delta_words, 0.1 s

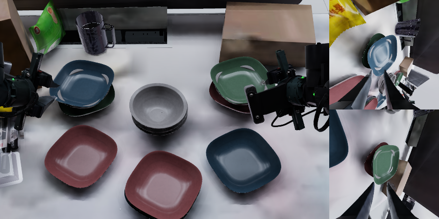R 225 594 499, -29 71 64, -29 -71 64, 30. L -263 596 501, 36 71 61, 35 -70 62, 28. Camera 708, -1 80 60, 100 2 0

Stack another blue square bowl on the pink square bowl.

R right 0 open 1 L right 1 down 2 tipaway 0 open 1
